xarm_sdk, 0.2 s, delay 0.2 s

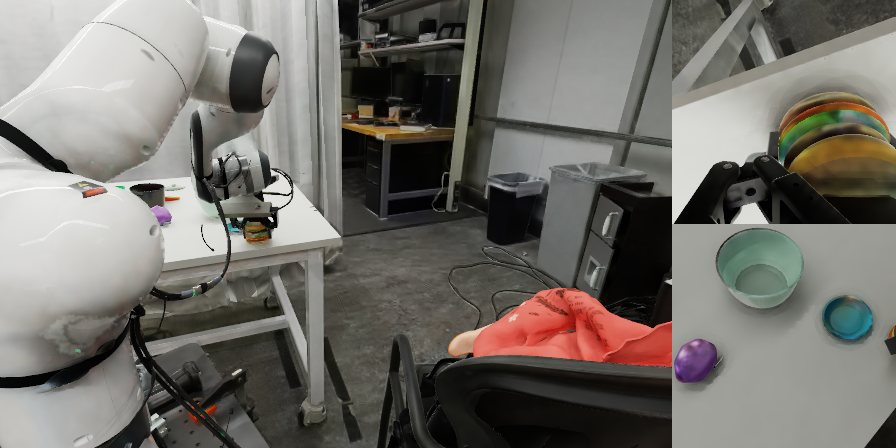R 583 -487 16, 23 -21 -95, 64 77 -1, 71. Camera -383 -33 465, 73 -57 -37, -62 -79 0
arm.set_servo_cartesian([582.8, -487.0, 16.5, -179.2, 17.7, 140.3])
arm.set_gripper_position(687)

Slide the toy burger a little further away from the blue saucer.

arm.set_servo_cartesian([584.6, -486.4, 18.2, -179.4, 17.8, 140.3])
arm.set_gripper_position(581)
